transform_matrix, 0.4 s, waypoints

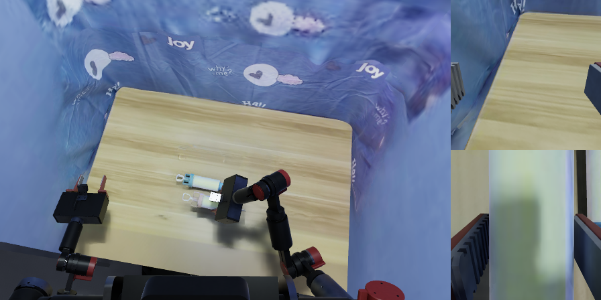R 321 -23 100, 8 41 -91, 98 -22 -1, 44. L 392 398 134, 93 -2 -37, -2 -100 0, 70. Camera 62 -34 1238, 37 -1 -93, 1 -100 2
right matrix: 0.200 0.976 0.085 0.321 0.887 -0.217 0.409 -0.023 0.417 -0.007 -0.909 0.100; gripper: 0.044
left matrix: 0.366 -0.017 0.931 0.392 -0.005 -1.000 -0.016 0.398 0.931 0.001 -0.366 0.134; gripper: 0.070

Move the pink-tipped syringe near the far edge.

right matrix: 0.198 0.976 0.092 0.323 0.885 -0.218 0.411 -0.021 0.421 0.000 -0.907 0.125; gripper: 0.000
left matrix: 0.366 -0.017 0.930 0.392 -0.005 -1.000 -0.016 0.398 0.930 0.001 -0.366 0.134
